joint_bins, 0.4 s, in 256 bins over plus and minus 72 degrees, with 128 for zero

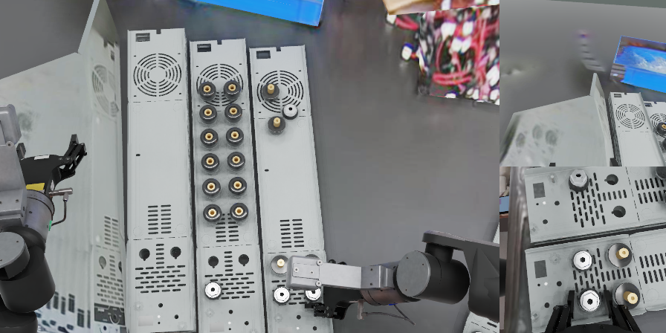R joints 74 51 -113 -114 49 30 15, 282 -34 24, 2 50 -86, 100 -5 -1, 36. L joints 13 30 -17 -130 -62 61 37, 438 376 205, 79 15 -59, 20 -98 1, 70. Camera 114 60 1097, 33 2 -94, 7 -100 0

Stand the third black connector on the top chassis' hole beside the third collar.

135 131 134 122 137 137 128 125 128 128 128 128 128 128 128 255
